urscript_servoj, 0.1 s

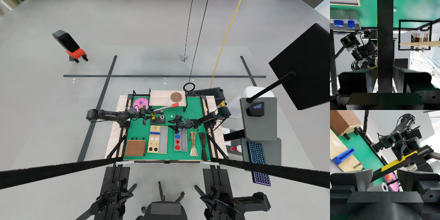R joints 13 95 35 50 20 127, -45 -15 177, 12 98 -15, 56 5 83, 47. L joints 9 51 14 27 3 1, 39 144 190, 9 -98 -19, 100 9 0, 25. Camera -281 18 1024, 41 0 -91, 1 -100 0
servoj([0.2276, 1.6585, 0.6177, 0.8752, 0.3442, 2.2177]) # right
rq_move(104) # right
servoj([0.1591, 0.8861, 0.2363, 0.4629, 0.0561, 0.0126]) # left
rq_move(176) # left

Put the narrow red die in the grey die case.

servoj([0.1359, 1.7258, 0.6214, 1.0285, 0.2929, 2.5403]) # right
rq_move(106) # right
rq_move(217) # left
